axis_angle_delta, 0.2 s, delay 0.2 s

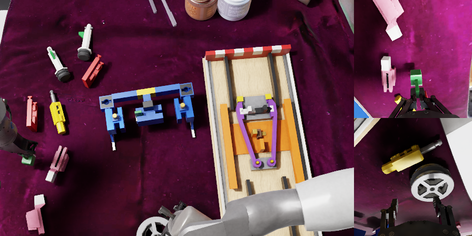R 228 34 76, 12 22 -97, -88 47 0, 63. L 366 372 84, -2 0 -100, 10 99 0, 6. Camera 126 13 1113, 32 2 -95, 6 -100 0

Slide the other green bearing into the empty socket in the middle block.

right gripper: 6.4
left position: 2.8 -0.7 4.7; rotation: 0.02 -0.09 -1.00 8.3; gripper: 0.0
